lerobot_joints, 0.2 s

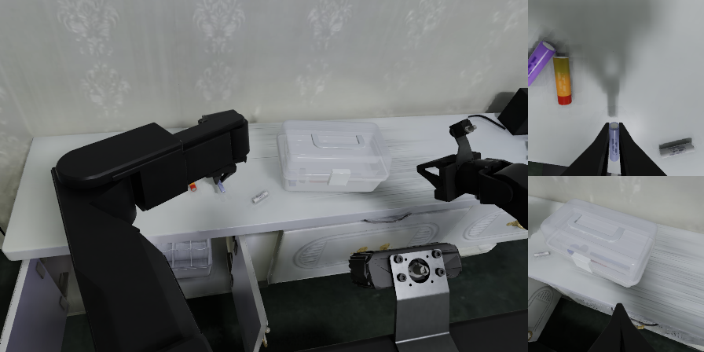R joints -86 81 93 -134 -87 -33 30, 506 -286 517, 77 27 -58, 34 -94 1, 0. L joints 79 -18 -89 76 98 73 -67, 651 105 370, 8 1 -100, 25 -97 1, 9. Torso joints 274. Base. Camera 80 194 1022, 64 -22 -73, -20 -97 12
{"right_j1.pos": -85.6, "right_j2.pos": 81.4, "right_j3.pos": 92.9, "right_j4.pos": -134.3, "right_j5.pos": -87.2, "right_j6.pos": -33.3, "right_j7.pos": 29.7, "right_grip.pos": 0, "left_j1.pos": 78.8, "left_j2.pos": -17.9, "left_j3.pos": -89.0, "left_j4.pos": 76.2, "left_j5.pos": 97.8, "left_j6.pos": 72.5, "left_j7.pos": -67.3, "left_grip.pos": 9, "t1.pos": 274.1, "forward.pos": 0.0, "left.pos": 0.0, "turn_left.pos": 0.0}

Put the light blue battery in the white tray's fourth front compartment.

{"right_j1.pos": -85.6, "right_j2.pos": 81.4, "right_j3.pos": 92.9, "right_j4.pos": -134.3, "right_j5.pos": -87.2, "right_j6.pos": -33.3, "right_j7.pos": 29.7, "right_grip.pos": 0, "left_j1.pos": 77.5, "left_j2.pos": -23.9, "left_j3.pos": -87.9, "left_j4.pos": 89.3, "left_j5.pos": 95.4, "left_j6.pos": 73.4, "left_j7.pos": -62.4, "left_grip.pos": 0, "t1.pos": 274.1, "forward.pos": 0.0, "left.pos": 0.0, "turn_left.pos": 0.0}
